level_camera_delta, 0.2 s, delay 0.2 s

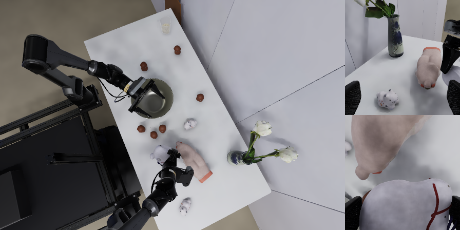R -9 850 -5, 4 89 45, -35 43 -83, 88. L -70 722 212, 81 23 -54, -57 5 -82, 88. Camera 953, 0 97 23, 100 0 0

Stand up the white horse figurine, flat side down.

R520456535513528518459 L518497479475483522499
